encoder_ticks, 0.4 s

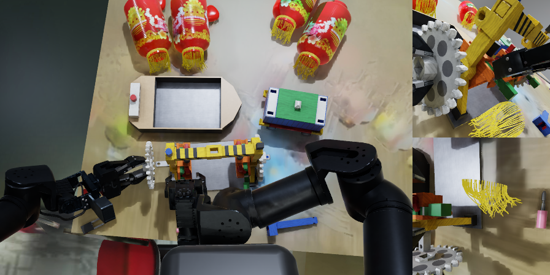R joints -58 -14 112 -109 68 19 81, 301 72 127, 48 6 -88, -6 100 4, 55. L joints -32 60 -87 -75 -12 -40 15, 341 190 81, 41 -84 -36, -71 -4 -71, 30. Camera 155 20 1162, 24 0 -97, 0 -100 0
1393,1884,3318,802,2824,2261,2975,55,1686,2726,1055,1196,1909,1593,2218,30

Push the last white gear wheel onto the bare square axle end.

1405,1885,3309,820,2830,2245,2965,56,1686,2726,1055,1196,1909,1593,2218,0
